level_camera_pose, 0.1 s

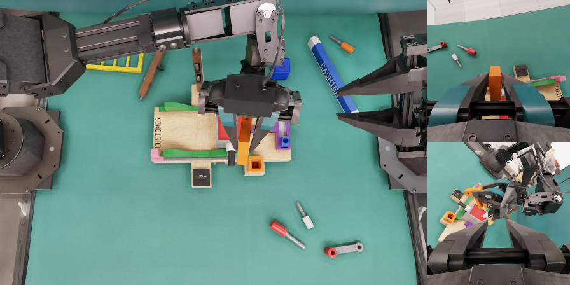R 181 377 138, -90 43 8, -24 -65 72, 26. L 48 475 99, -6 70 -72, -99 7 15, 18. Camera 673, 0 98 22, 100 0 0
R545594284410543508476435572026 L512619275494570428401507515018

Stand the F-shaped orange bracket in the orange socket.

R550601286410543508486454588026 L517629273494585448400499509000
